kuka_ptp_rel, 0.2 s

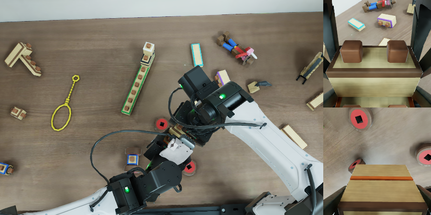R joints 33 88 76 -67 -17 71, 228 -35 170, -3 34 -94, -58 -77 -26, 63. L joints -69 66 28 5 -34 -3, 211 -17 154, 78 -44 -45, -58 -78 -25, 63. Camera 29 31 896, 35 -1 -94, -3 -100 0

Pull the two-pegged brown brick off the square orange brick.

R: PTP_REL {A1 -0.18, A2 0.39, A3 -0.92, A4 0.94, A5 -0.68, A6 0.04}
R: GRIP(22.5)
L: PTP_REL {A1 -0.02, A2 0.08, A3 -0.23, A4 -0.08, A5 0.01, A6 0.23}
L: GRIP(22.6)
